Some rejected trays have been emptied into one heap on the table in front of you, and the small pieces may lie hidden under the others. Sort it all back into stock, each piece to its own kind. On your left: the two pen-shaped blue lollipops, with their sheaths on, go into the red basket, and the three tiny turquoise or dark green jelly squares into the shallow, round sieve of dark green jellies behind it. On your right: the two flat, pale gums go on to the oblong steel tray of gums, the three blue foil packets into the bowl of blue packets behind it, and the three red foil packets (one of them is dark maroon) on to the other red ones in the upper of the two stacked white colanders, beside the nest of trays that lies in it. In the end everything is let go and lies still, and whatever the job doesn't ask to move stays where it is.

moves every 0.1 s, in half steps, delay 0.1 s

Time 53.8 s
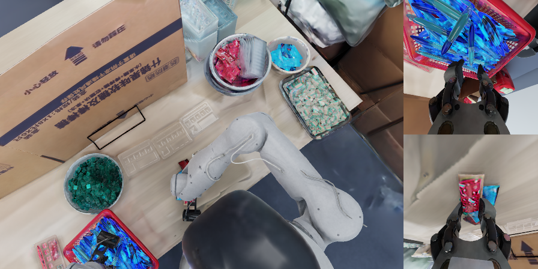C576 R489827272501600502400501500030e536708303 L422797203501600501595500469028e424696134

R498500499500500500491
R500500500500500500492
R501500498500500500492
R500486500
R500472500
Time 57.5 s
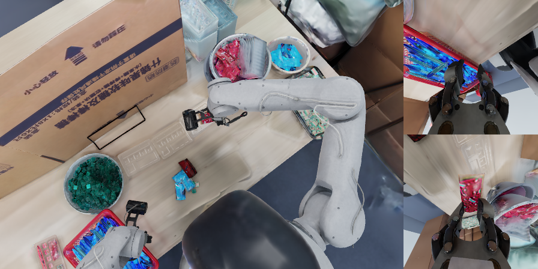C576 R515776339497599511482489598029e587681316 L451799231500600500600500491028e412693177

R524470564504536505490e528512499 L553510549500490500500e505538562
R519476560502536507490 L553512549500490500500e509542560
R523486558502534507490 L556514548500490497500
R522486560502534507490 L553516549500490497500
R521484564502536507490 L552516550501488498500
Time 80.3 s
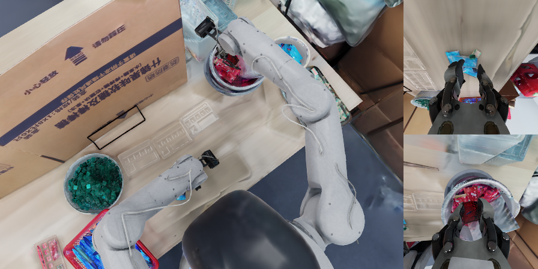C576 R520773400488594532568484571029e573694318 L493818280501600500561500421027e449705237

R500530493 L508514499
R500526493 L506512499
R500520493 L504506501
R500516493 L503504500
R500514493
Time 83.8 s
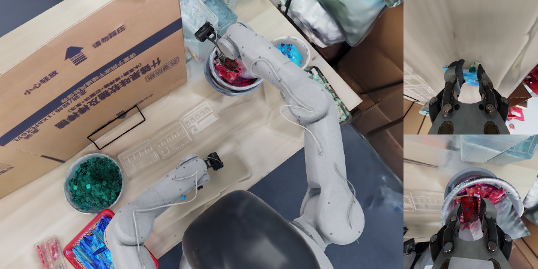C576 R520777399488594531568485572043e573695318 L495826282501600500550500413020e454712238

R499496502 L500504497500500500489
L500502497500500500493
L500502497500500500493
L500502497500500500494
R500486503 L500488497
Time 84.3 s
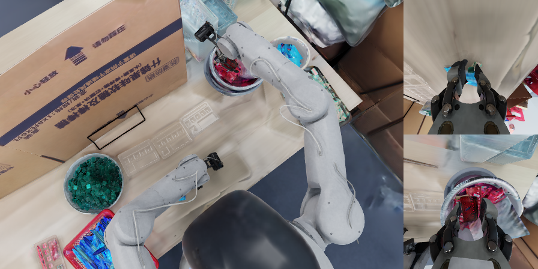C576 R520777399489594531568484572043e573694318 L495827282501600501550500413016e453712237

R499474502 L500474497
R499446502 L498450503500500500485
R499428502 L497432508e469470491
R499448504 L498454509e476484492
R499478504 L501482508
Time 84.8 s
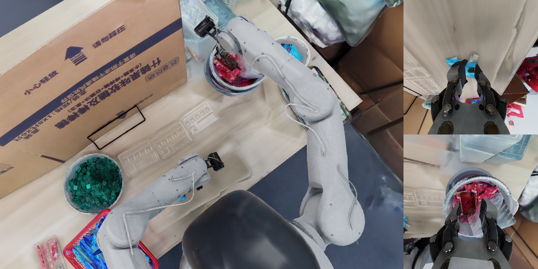C576 R520767399489594532568484572043e574691318 L495817280501600499550499413015e450708237

R499494502 L499494504
R499494502 L498496506
R497496500 L498496506
R497496500 L496496505
R497496500 L498498503
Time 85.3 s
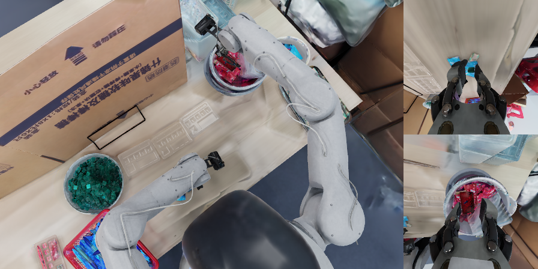C576 R520767399489594531568484572043e574690318 L495817281501600500550499413015e450708236

R497496500
hold
hold
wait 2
R499500474 L477492500
R499500452 L454486500
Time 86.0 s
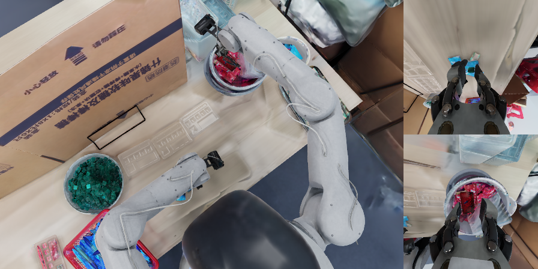C576 R519767397489594532568484571043e576689318 L494816281501600500549499413015e448706235

R502502438498492499500 L436482504
R506502434498486496500 L433482502
R505500431497478490500 L429482501
R502500431497472488500 L429482501
R501502430497470488500 L429482501e460492470
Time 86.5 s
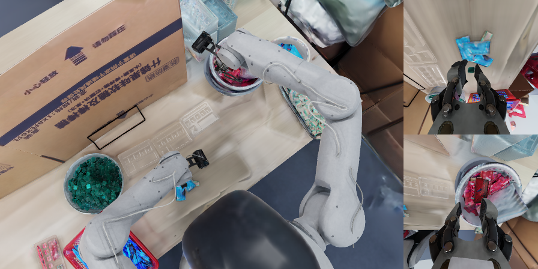C576 R519766380490595528555482581043e586684317 L478811281501600500550499413015e440702231

R502504431497468488500e531498496 L432482500e462496468
R500506432496468489500e527502498 L434486500
R494508430495468491500 L434486500
R494512430496468489500 L428486502
R494514432496468489500 L426486501
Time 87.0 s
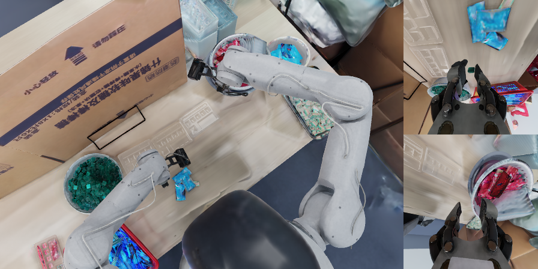C576 R518768362492597523527480594043e590682316 L461807282502600500549499413015e432700224

R491518433496466489500 L426488501
R488520433496466489500 L428490502
R484524435495466491500 L426492501
R483526437495466491500e488512506 L426492501e481506475
R482532438495466491500e482516507 L426494501e483510477
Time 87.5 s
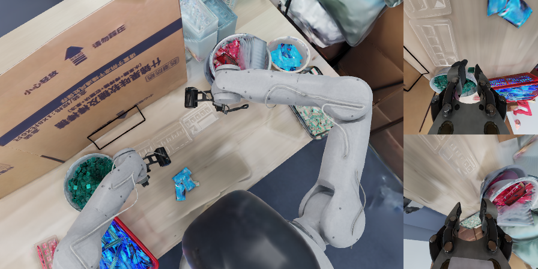C576 R514771347494598518495482598043e588681316 L442805282501600500549500413015e428698219

R480542431492466491500 L432496500
R478544433492468491500 L433498499
R477544435492468491500 L429500501
R478544433493466492500 L428502498
R478544433493466492500 L427502497
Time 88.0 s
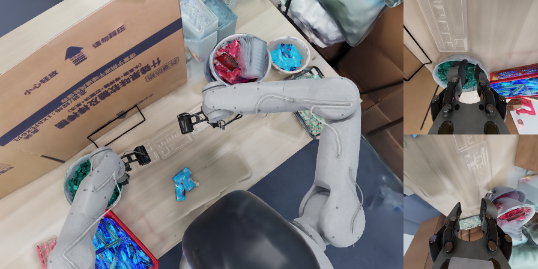C576 R508779332496599512465487593043e581683317 L425803283501600500549500413015e425700216

R478544433492466491500 L427504497
R480544434492466491500e465532506 L428506498
R480544434492466494500e466536504 L438512498
R480544431489468494500 L449520501
R480544431489468494500 L463528499
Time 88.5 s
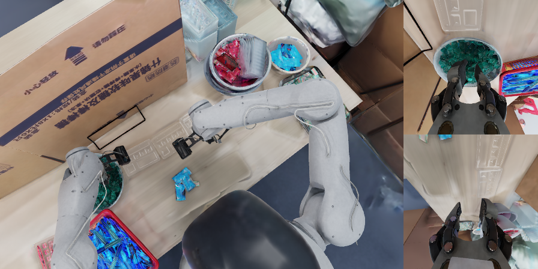C576 R501787317499600506438495578043e572687317 L408805283502600501550500413015e427704217

R477542435491466495500 L470532497
R480542434494466495500 L481530495
R478542433495468496500 L488526493
R480544431495466496500 L496516495499500502516
R480542431497466498500e462540494 L501506496500500500516
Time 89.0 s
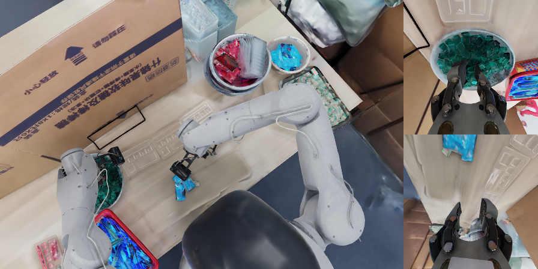C576 R494795303500600502417498556043e562692316 L404811283501600501550500413017e431707222

R480542431497468498500e463544492 L503502500500500500513
R481542430497468498500
R481542430497466498500 L498488499
R481542430497466498500 L500476500e499470504
R482542431497466498500 L497450500e493450500
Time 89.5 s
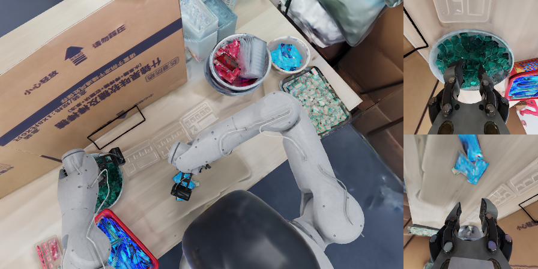C576 R488803289499600503404499528043e552699313 L405810283502600501551500414030e430705221

R482542431497466498500 L494432498
R493530454497482498500 L496454502
R493532454497480498500 L497484500
R488540450497472498500 L502502497
R495532454497480498500 L501502496
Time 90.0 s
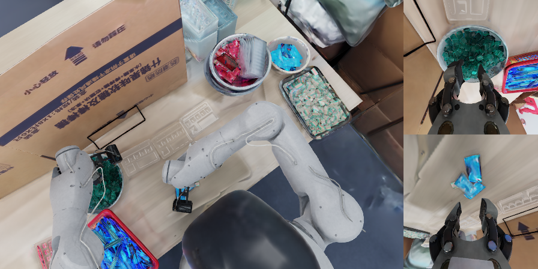C576 R482810278499600503400499504043e543704308 L404801283500600501550501413030e429697221

R498532463497488498500e470506480 Le509490512
R498536466497490498500e467504477 Le512488514
R498530473501490498500
R496526479
R501528478
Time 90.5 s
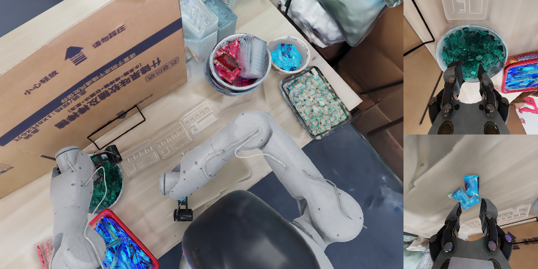C576 R480815272499600503400499495043e536706303 L404801283501600501550500413030e430696222

R506528479
R506524482e483500487
R507518485e483492487 Le512490514
R505512494 Le513490515
R498512499 L496498499
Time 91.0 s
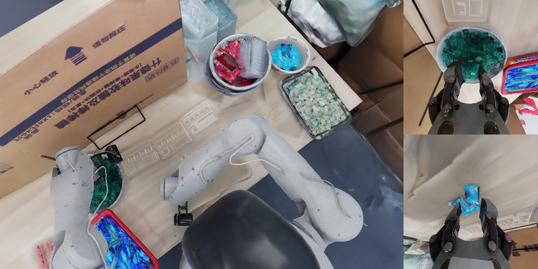C576 R480820268500600502400500495043e533707301 L404801282501600500550500413030e431695223

R499516494
R503516492
R509514489
R509510489e492498494
R507510490e494498495
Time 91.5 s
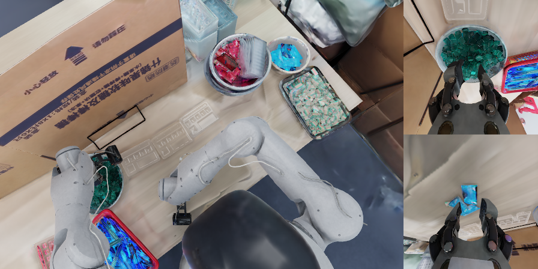C576 R480821268500600502400500495043e532708300 L404801282501600500550500413030e432695224

R505506496
R502502501
hold
hold
R501506498500498500500
R500510497500494500500
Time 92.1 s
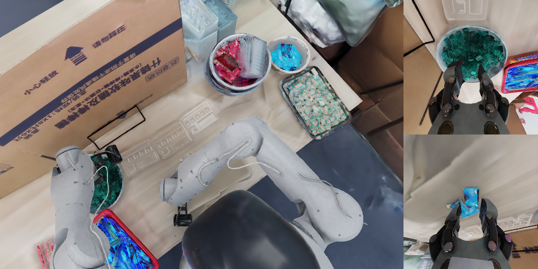C576 R480822268500600502400500495043e532708299 L404801283501600500550500413030e432694224

R499512494500492500500
R502516491498492499500
R505518491
R505518494e489500489
R506518492e487500487
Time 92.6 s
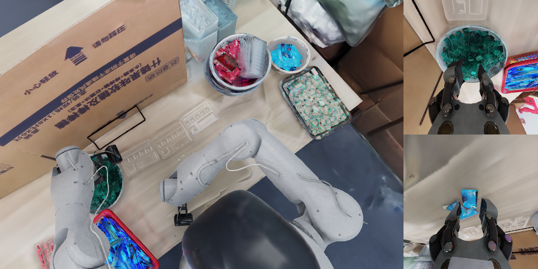C576 R480825267499600501400499490043e531709298 L404801283501600500550500413030e432694224

R504510498
R499506502
R500508500
R500510497
R502514494
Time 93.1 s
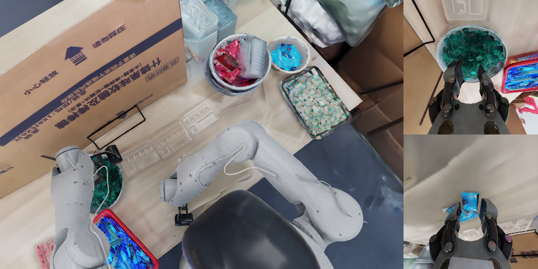C576 R479827268499600502400500490043e529709297 L404801283501600500550500413030e432694224

R503514492
R505514494
R505514494
R505514494
R503510492
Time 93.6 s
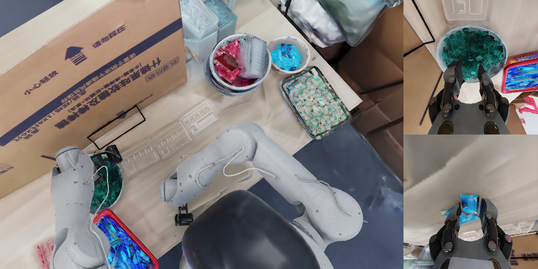C576 R479829268499600502400499490043e529711296 L404801283501600500550500413030e432694224

R500500500
hold
hold
hold
R500504500
R500506500
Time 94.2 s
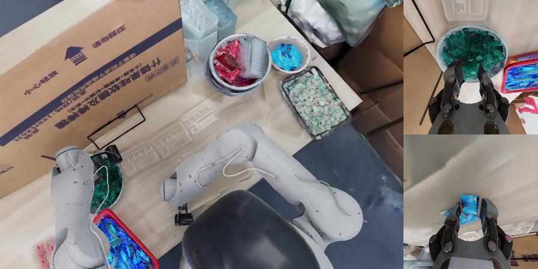C576 R479829268499600502401499490044e529711296 L404801283501600500550500413030e432694224

R502504497500500500477
R505504494500500500477
R502504494500500500485
R498502496500502503493
R501502496500500500493
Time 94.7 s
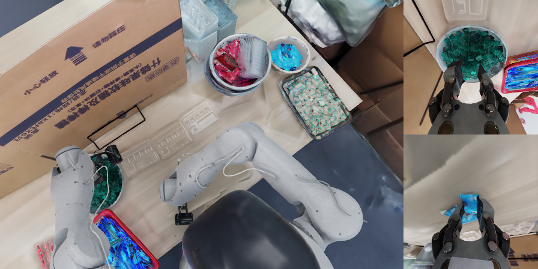C576 R479829269499600503401499490028e529711296 L404801283501600500550500413030e432694224

R504502495498500499493
R504488495
R502474494
R496448499500500500473
R494430505
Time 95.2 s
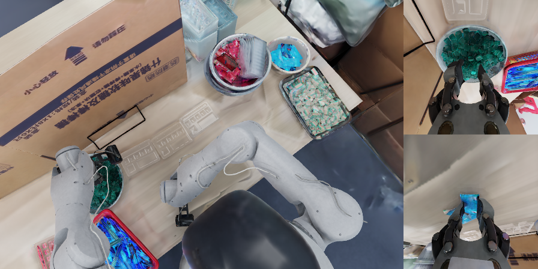C576 R481825267501600501400501490027e530709297 L404801283501600500550500413030e432694224

R492452507
R492482507
R498496503
R498496503
R498496503
R498496503
R499496502
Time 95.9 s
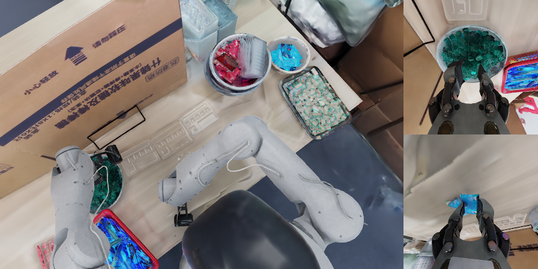C576 R480819268500600502400500490027e530704299 L404801283501600500550500413030e432694224

hold
hold
hold
R516496515
R536492528
R551490542502516501490
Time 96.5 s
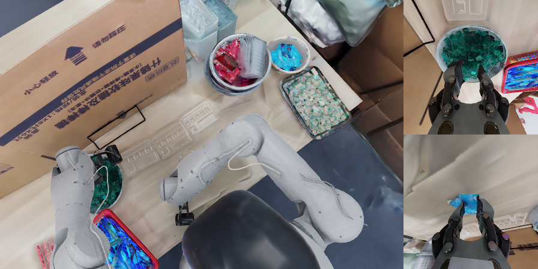C576 R483818270500600502401500490027e534702301 L404801283501600500550500413030e432694224

R556488545500530500490
R557488547500534500490
R556488548500536500490
R559490545500538500490
R557490547500538500490
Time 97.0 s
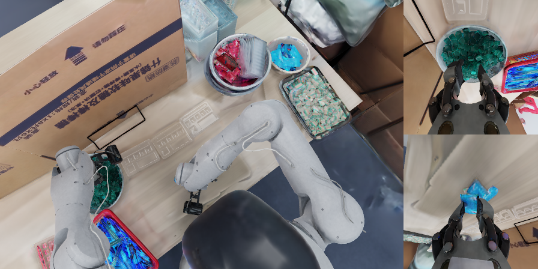C576 R496815281499600502402499521027e547698310 L404801283501600500550500413030e432694224

R559488545500536500490e571498532
R557488547503538500490e575500530
R556488543504538501490
R554488541507538500490
R558488542509538502490
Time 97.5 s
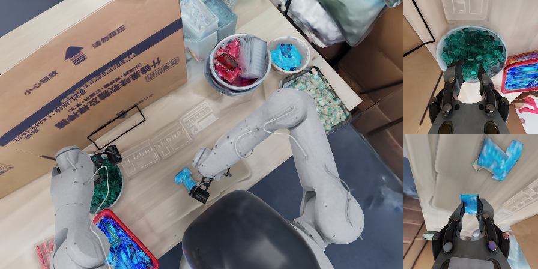C576 R511812292500600506415497552027e563696316 L404801283501600500550500413030e432694224

R558490542509536502490
R560490544509536502490
R557488544509538502490e572504508
R558488542509538502490e578508504
R556490538509538505490
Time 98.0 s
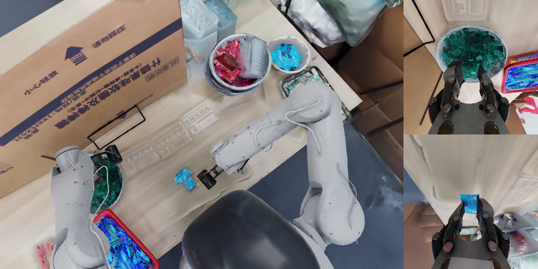C576 R525808304501599515437490577027e579695318 L404801283501600500550500413030e432694224

R559490538509536505490
R558488542509536505490
R557488544510538507490
R557490544510538507490
R558490542510536507490
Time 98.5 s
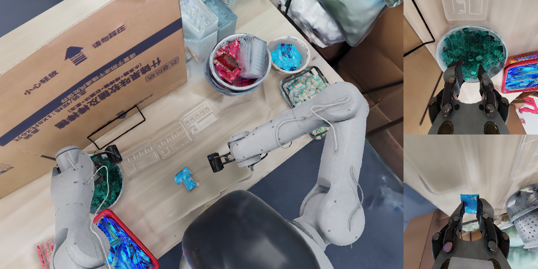C576 R539805314502597523467479592027e597695316 L404801283501600500550500413030e432694224

R558488542510536507490e582516475
R560488541510538507490e584520469
R558490539510538510490
R560494536509536512490
R558492539509536512490
